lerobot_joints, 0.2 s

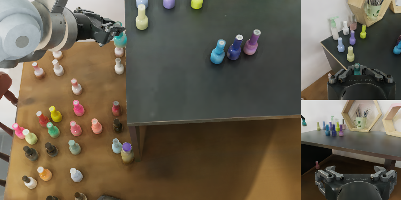R joints -105 67 100 115 30 -26 -72, 297 -469 299, 89 36 -28, 38 -93 1, 102. L joints -55 -42 85 -104 -120 37 -13, 582 30 401, 54 -50 -67, -68 -74 1, 16. Camera 92 -15 986, 46 -2 -89, -5 -100 0
{"right_j1.pos": -105.4, "right_j2.pos": 66.9, "right_j3.pos": 99.7, "right_j4.pos": 115.0, "right_j5.pos": 30.0, "right_j6.pos": -26.0, "right_j7.pos": -72.5, "right_grip.pos": 100, "left_j1.pos": -54.9, "left_j2.pos": -42.2, "left_j3.pos": 85.4, "left_j4.pos": -103.9, "left_j5.pos": -120.1, "left_j6.pos": 37.4, "left_j7.pos": -13.1, "left_grip.pos": 16}

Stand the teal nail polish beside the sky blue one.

{"right_j1.pos": -105.4, "right_j2.pos": 66.9, "right_j3.pos": 99.7, "right_j4.pos": 115.0, "right_j5.pos": 30.0, "right_j6.pos": -26.0, "right_j7.pos": -72.5, "right_grip.pos": 100, "left_j1.pos": -57.9, "left_j2.pos": -49.9, "left_j3.pos": 84.6, "left_j4.pos": -103.0, "left_j5.pos": -127.4, "left_j6.pos": 36.6, "left_j7.pos": -16.7, "left_grip.pos": 0}
